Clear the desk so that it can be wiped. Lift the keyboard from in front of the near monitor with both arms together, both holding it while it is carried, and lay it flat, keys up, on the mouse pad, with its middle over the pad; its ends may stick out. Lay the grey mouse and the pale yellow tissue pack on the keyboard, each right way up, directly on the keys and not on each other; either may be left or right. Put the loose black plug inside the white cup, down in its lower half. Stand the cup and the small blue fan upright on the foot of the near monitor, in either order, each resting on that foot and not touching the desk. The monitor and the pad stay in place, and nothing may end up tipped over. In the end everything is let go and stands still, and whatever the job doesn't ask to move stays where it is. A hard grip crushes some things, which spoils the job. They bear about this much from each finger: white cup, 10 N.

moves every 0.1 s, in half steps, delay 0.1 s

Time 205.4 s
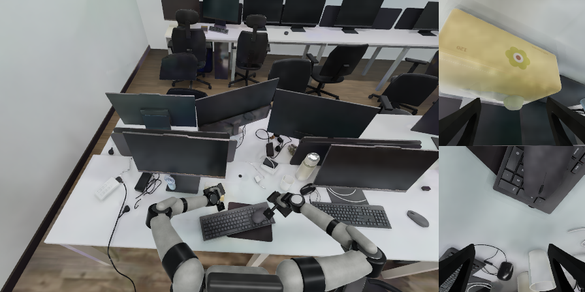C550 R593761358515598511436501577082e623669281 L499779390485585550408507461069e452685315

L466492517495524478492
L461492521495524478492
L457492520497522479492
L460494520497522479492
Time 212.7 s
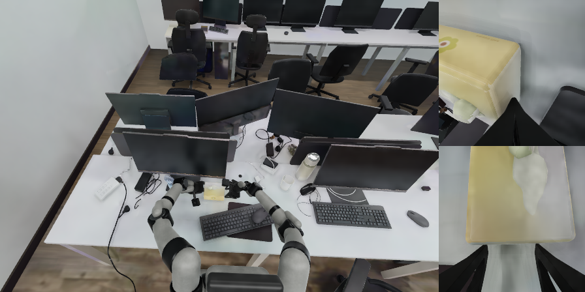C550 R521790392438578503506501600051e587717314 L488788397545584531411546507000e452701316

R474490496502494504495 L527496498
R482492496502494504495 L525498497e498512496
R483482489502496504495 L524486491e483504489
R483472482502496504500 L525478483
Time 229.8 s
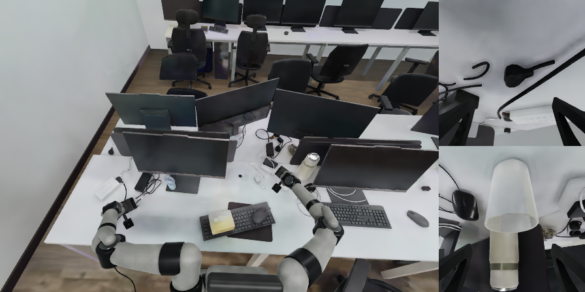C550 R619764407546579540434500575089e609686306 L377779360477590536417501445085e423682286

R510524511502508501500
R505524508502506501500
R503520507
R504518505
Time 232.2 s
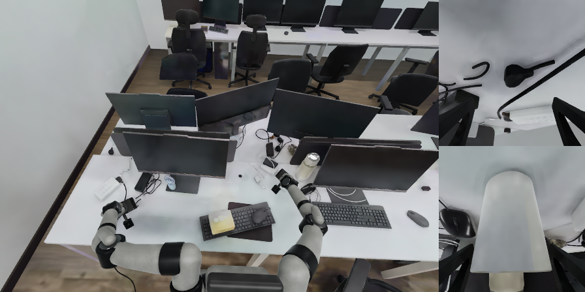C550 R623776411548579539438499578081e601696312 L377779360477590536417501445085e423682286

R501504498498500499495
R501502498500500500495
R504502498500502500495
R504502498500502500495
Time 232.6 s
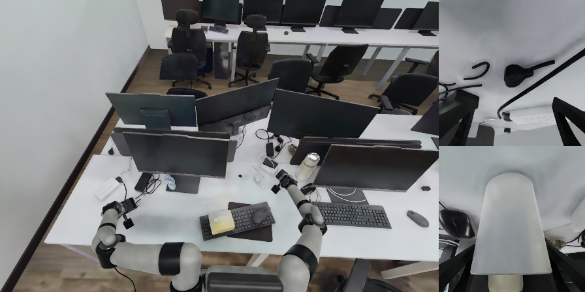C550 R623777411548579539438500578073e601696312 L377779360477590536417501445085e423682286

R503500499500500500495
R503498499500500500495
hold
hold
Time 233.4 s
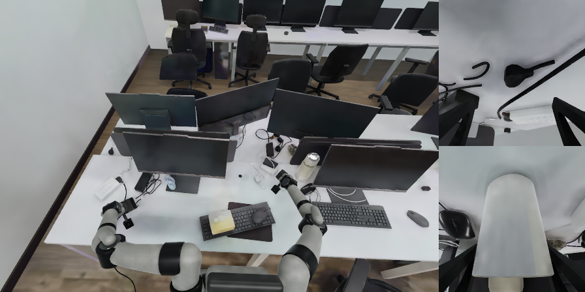C550 R623777411548579539438499578072e602695311 L377779360477590536417501445085e423682286

hold
R498480499
R498462496
R490440482
R482426472
R473416460
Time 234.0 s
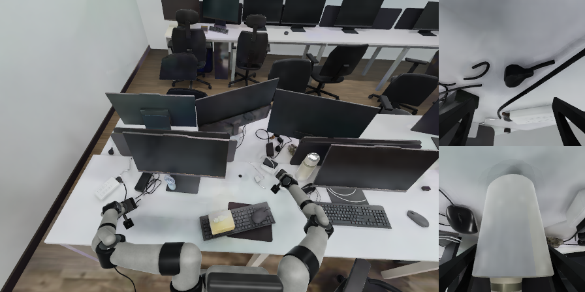C550 R619769408546580538437500577072e607689307 L377779360477590536417501445085e423682286

R474408451
R472404447
R472404450
R469406448
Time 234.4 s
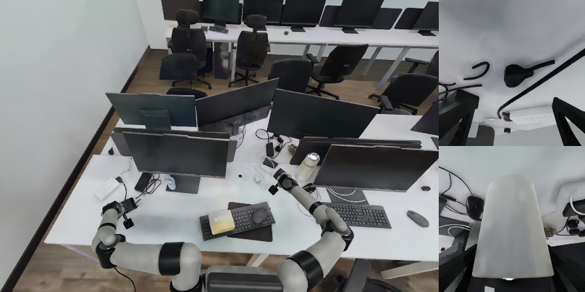C550 R610752397547580538437500577072e614677299 L377779360477590536417501445085e423682286

R466408448
R468416452
R474424458
R490458475
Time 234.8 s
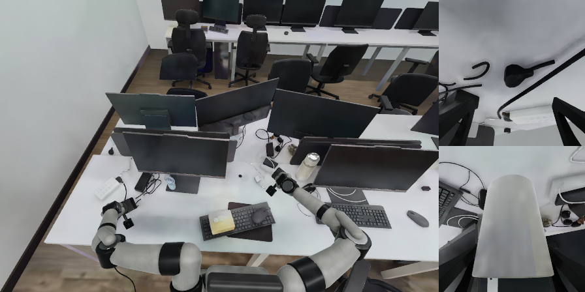C550 R602737388547579539437500577072e617668292 L377779360477590536417501445085e423682286

R502484489
R508500495
R505504496
R505504496
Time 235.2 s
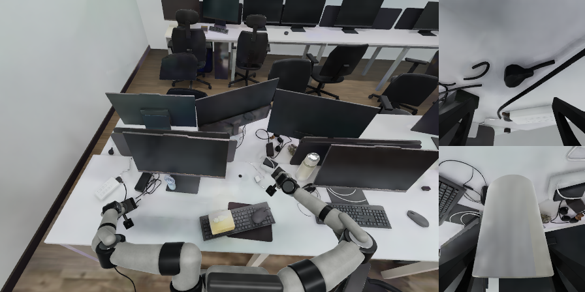C550 R602734387547579539437499577072e617665289 L377779360477590536417501445085e423682286

R505502496
R502502497
hold
hold
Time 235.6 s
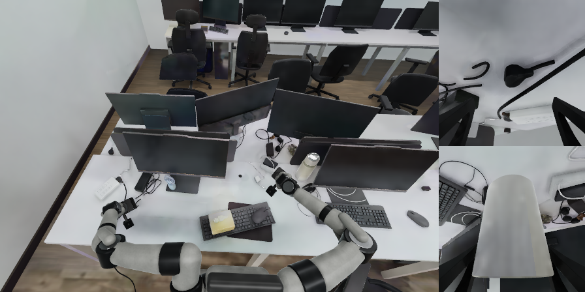C550 R602734387547579539437499578072e617665289 L377779360477590536417501445085e423682286

hold
R496504502e497502505
R481514507498498499500e492508516
R456530515496492500500e484518533
R423544525496486500500e474528550
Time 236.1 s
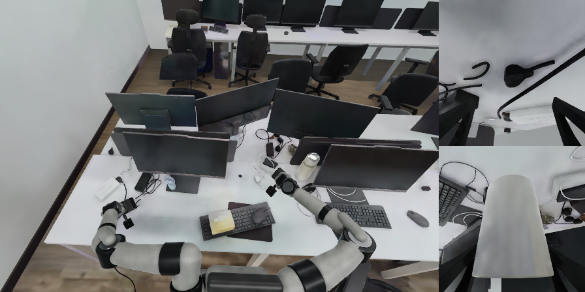C550 R600736388548579538437500578072e615667292 L377779360477590536417501445085e423682286

R400562528494482499500e464538562
R380574527491480499500e452546569
R358576525491476499500e440550574
R337576519494474499500e428554575
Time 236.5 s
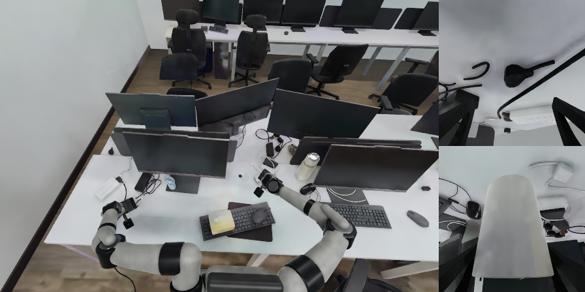C550 R581749393544581539429505570072e607674304 L377779360477590536417501445085e423682286

R319578510494472499500e415558572
R304574501494470501500e404560568
R293566492497468501500e396558558
R286554480499468502500e388554548
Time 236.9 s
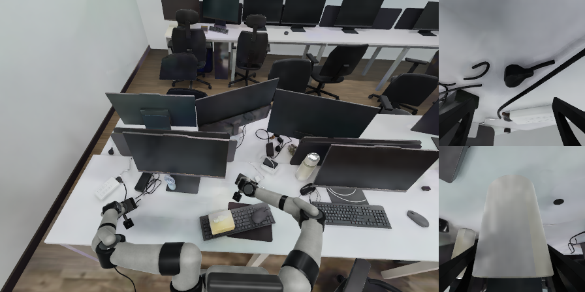C550 R551762394539582543419508558072e593683315 L377779360477590536417501445085e423682286

R283542467499468502500e382548538
R286528459502468504500e381542525
R291514453504470505500e383534514
R303502446506472506500e388528506
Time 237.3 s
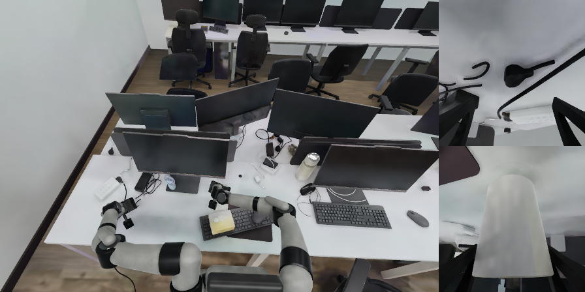C550 R513770388529582550409508541072e572692322 L377779360477590536417501445085e423682286

R318490441507476507500e396520497
R337484441506478509500e408514493
R361480447505480508500e422508489
R389476455506484506500e436504489
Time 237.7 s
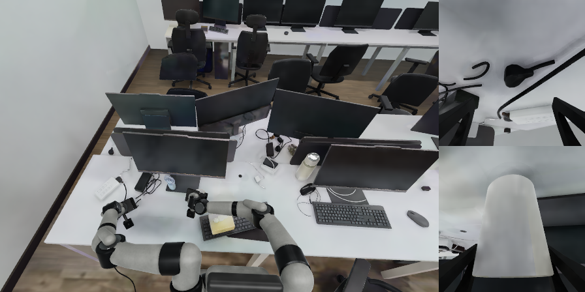C550 R480769378518580557404503527072e553696321 L377779360477590536417501445085e423682286

R418480466504490505500e452502489
R448486477502494504500e469502493
R476492490e486502496
R490498496
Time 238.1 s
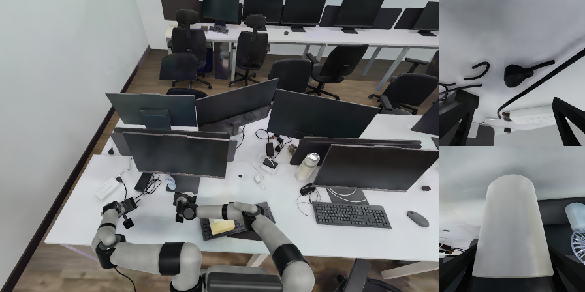C550 R467765372513580559402500521072e545696320 L377779360477590536417501445085e423682286

R494500499
R494498499
R492496497
R492496497
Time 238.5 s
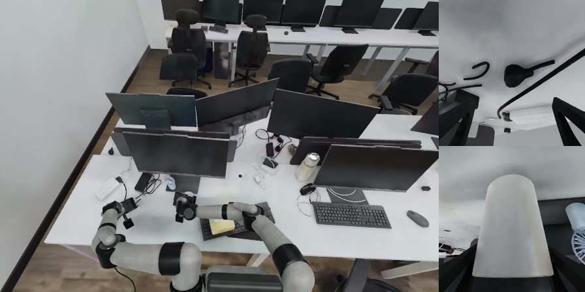C550 R467766373513579559402500521072e545696320 L377779360477590536417501445085e423682286

R492498497
R497500498
hold
hold
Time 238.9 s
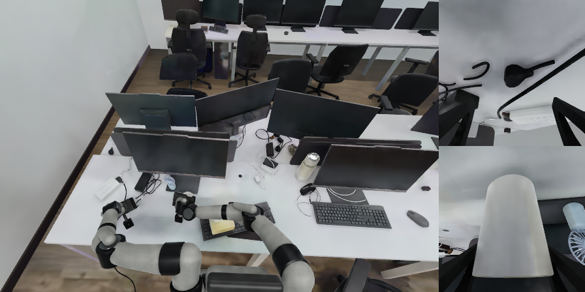C550 R466765372512579560402500521072e544696320 L377779360477590536417501445085e423682286

hold
R502510501
R500518500
R500524500
R494520499
R492516497
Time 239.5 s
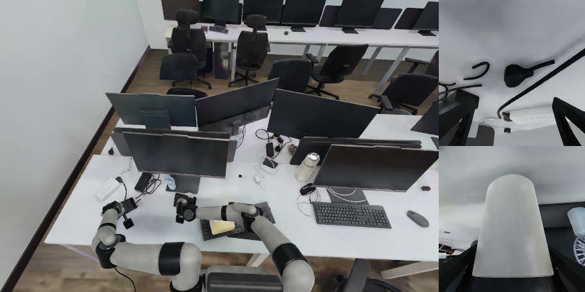C550 R467769372514579559402501521072e544698319 L377779360477590536417501445085e423682286

R492514497
R494512499
R493510500
R493510500
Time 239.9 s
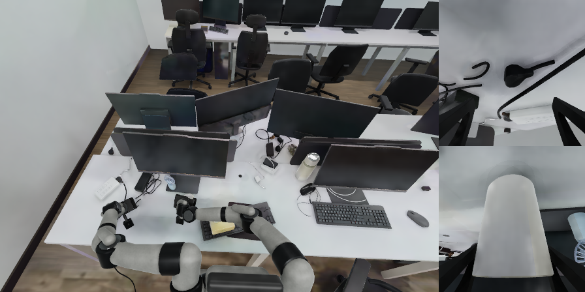C550 R467772372513579559402501521072e543699319 L377779360477590536417501445085e423682286

R494510499
R492510497
R494508499
R494508499
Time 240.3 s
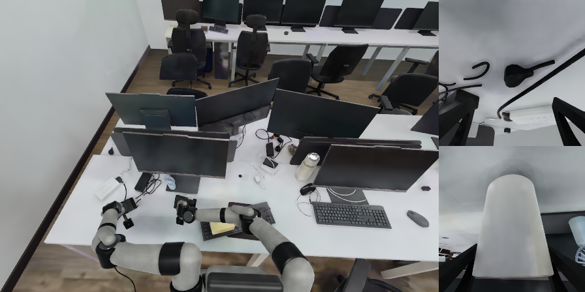C550 R467774372514579559402501521072e542701318 L377779360477590536417501445085e423682286

R494508499
R496508500
R493508500
R494508499
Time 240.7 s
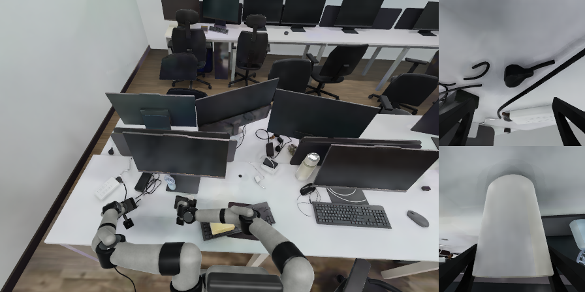C550 R467776372514579559402501521072e542702318 L377779360477590536417501445085e423682286

R494508499
R494508499
R493506500
R495506497
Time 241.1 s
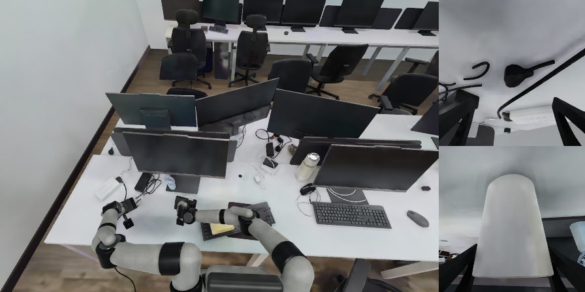C550 R467777373513579560402500521072e541702317 L377779360477590536417501445085e423682286

R498506496
R498506496
R498506496
R498506496
R499504497
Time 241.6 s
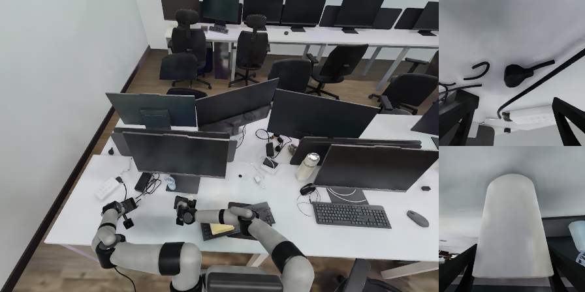C550 R467777373513579560402500521072e541703317 L377779360477590536417501445085e423682286

R499504497
R499504497
R499504497500498500519
R499504497500500500519
R500500500500500500512
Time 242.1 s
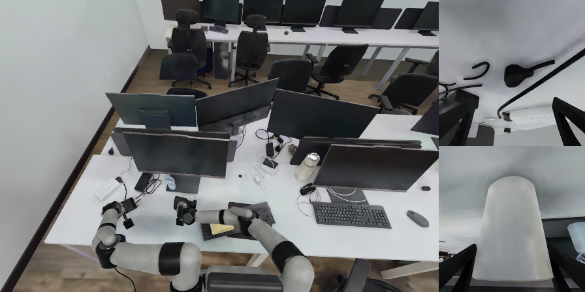C550 R466778372512579560402500520083e541703317 L377779360477590536417501445085e423682286

R500496504
R499496502
R499496502
hold
R496480491
R495464481
R496448476
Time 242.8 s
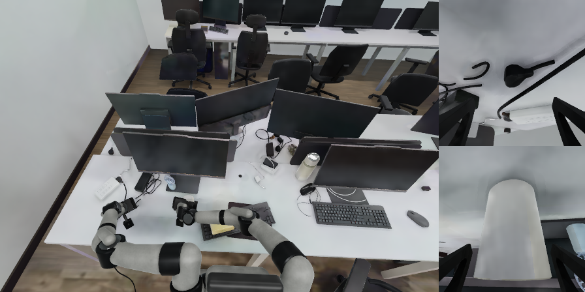C550 R465775369511579560402499519089e542701318 L377779360477590536417501445085e423682286

R504446479
R508442486
R508434491
R509416501
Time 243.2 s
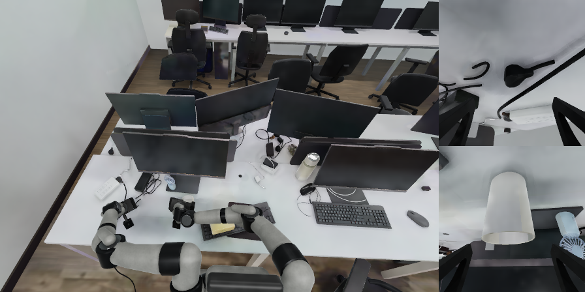C550 R463763364511580560402499519089e544695320 L377779360477590536417501445085e423682286

R511404505e511424509
R511438509e505442503
R508474510
R507500504
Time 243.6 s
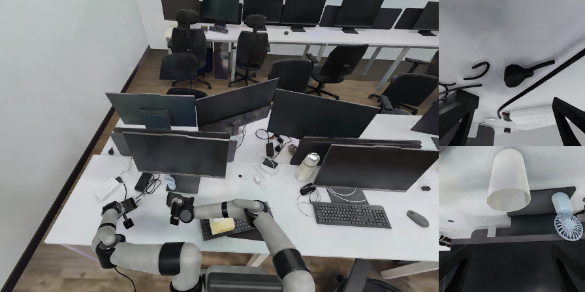C550 R464751365511580560402499519089e546686321 L377779360477590536417501445085e423682286

R510504504
R510504504
R508504505
R505502503
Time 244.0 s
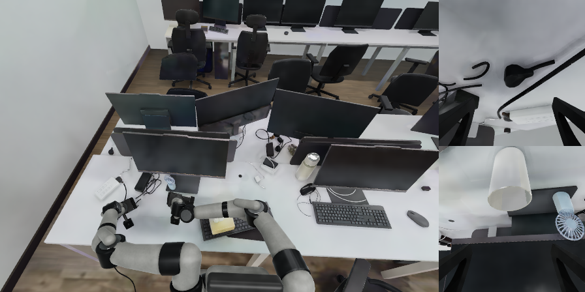C550 R464751365512579560402499520089e546686321 L377779360477590536417501445085e423682286

hold
hold
R508504503e504500500
R521510508498500496500e514500504
R542520516494498494500e529502506
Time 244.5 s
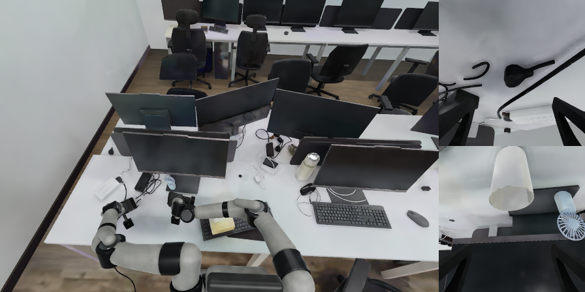C550 R466752366513579560402500521089e548686321 L377779360477590536417501445085e423682286

R562530522493494493500e547502508
R582538527488494493500e563500508
R600542529486494492500e576498507
R617544528485494491500e586496502
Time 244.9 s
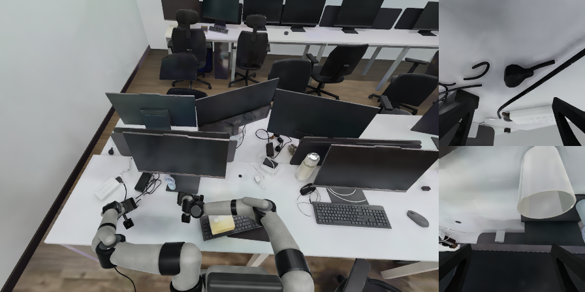C550 R479758369515582556402507517089e557687322 L377779360477590536417501445085e423682286

R630542522482492491500e596492496
R642540510478494494500e603486489
R650534501476496497500e609482480
R653530489475496499500e611478470
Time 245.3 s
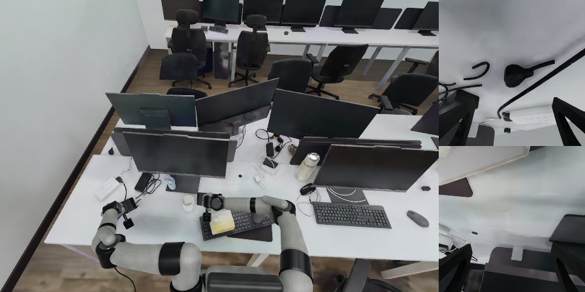C550 R505767372518587545402515511089e575686321 L377779360477590536417501445085e423682286

R654522475476496501500e610474460
R650514459475498503500e607468449
R643506448472498506500e601466440
R633498437473500509500e592464435
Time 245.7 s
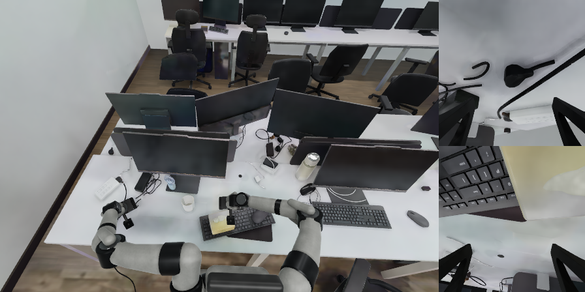C550 R538773363516595527401515504089e598680311 L377779360477590536417501445085e423682286

R621488429475502510500e583462427
R605480426477502511500e572462425
R587476424477502514500e560464426
R573472428481504516500e550464427
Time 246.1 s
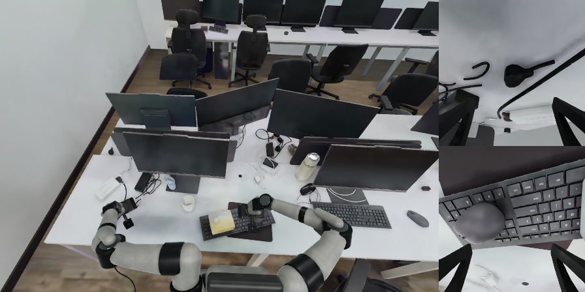C550 R560771348510599510400509503089e613673298 L377779360477590536417501445085e423682286

R560470434483504516500e539468433
R546472441485504512500e530472441
R531474451488502511500e521478452
R517478466494502510500e513482463
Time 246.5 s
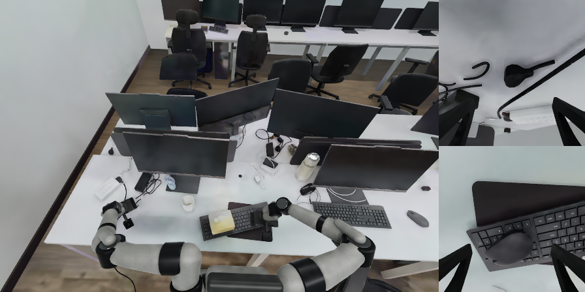C550 R570767336503600500400503504089e619669287 L377779360477590536417501445085e423682286

R507484481497502508500e508488476
R498490492e504494490
R493494496
R491494499
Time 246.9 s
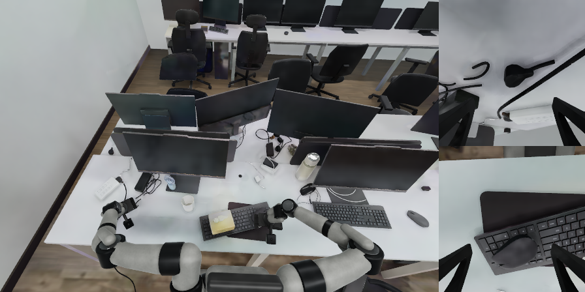C550 R572765333501600498400501506089e621667283 L377779360477590536417501445085e423682286

R491494499
R492496497
R494496499
R496496500
R497496501
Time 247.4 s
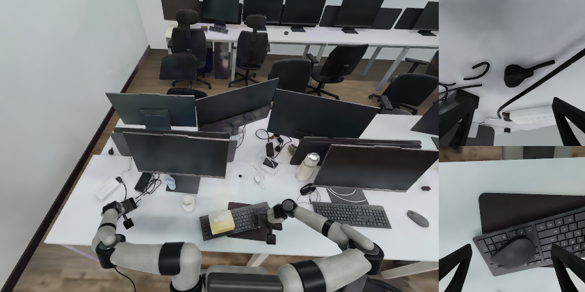C550 R572765333499600497400500505089e621667283 L377779360477590536417501445085e423683286

R497498501
R497498501
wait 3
L498516499500508500500
L497532501500516500500
L497546498498518499495
L503550499498518499495
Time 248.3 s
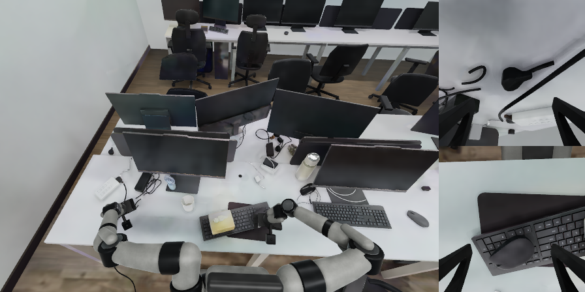C550 R571765333499600497400499505089e621667283 L376784360479590538412500452084e424686288

L503538502498512499492
L503528502500506500495
L501518506
L499516506
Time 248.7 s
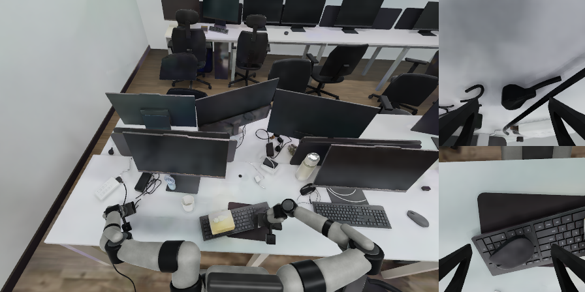C550 R571765333499600497400499505089e621667283 L376789360481590539410500457076e425692291

L499518506
L501520506
L502520504
L502520504e502528504
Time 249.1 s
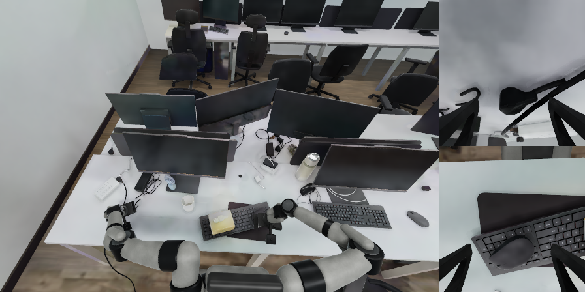C550 R571765333499600497400499505089e621667283 L375792362481590540410500457076e426696293

L503514502499502497495e499520497
L505512496497502498495
L509510494497502498490
L509504501499502497490
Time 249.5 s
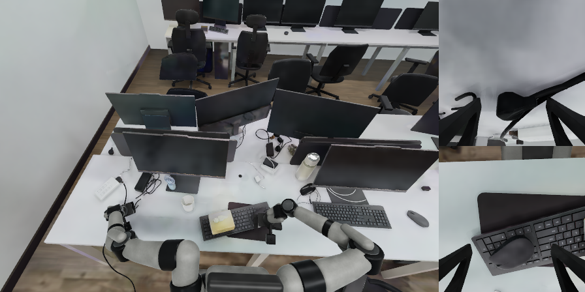C550 R571765333499600497400499505089e621667283 L374793362481590539410500457068e426699293

L504502500501500498491
L506504499
L503502499
hold
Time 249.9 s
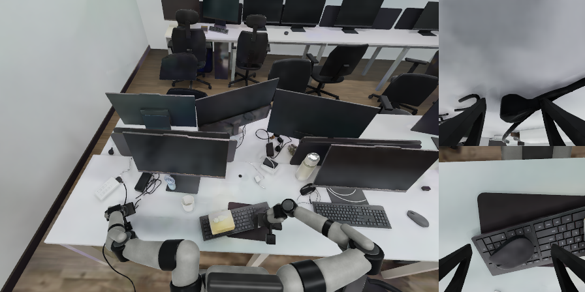C550 R571765333499600497400499505089e621667283 L375793362482590539410501457060e426699293

hold
L501498494499500502495
L505500489500500500495
L501498491500500500493
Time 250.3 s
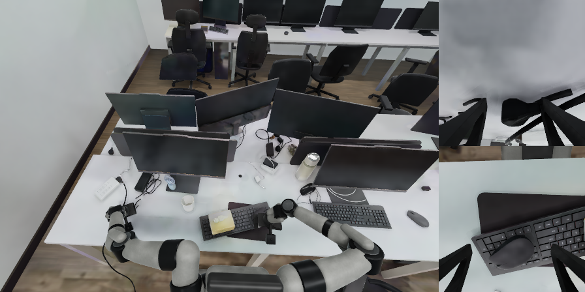C550 R571765333499600497400499505089e621667283 L377794362483591539409502458055e426698292

L494494491501500503490
L499498490501500503490
L502498489499498502490
L495496492499498502492
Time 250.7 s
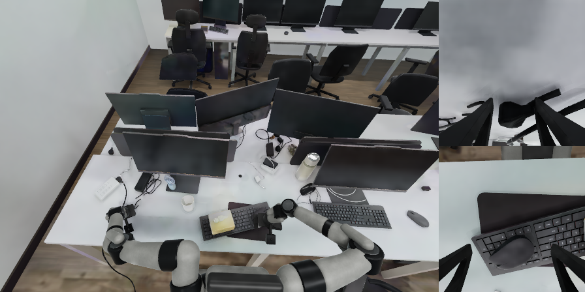C550 R571765333499600497400499505089e621667283 L378794360483590539409501458043e425697290

L493496500500500500490
L493496507502500501490e498510496
L490496505500498500490e498510496
L499506497497500501490
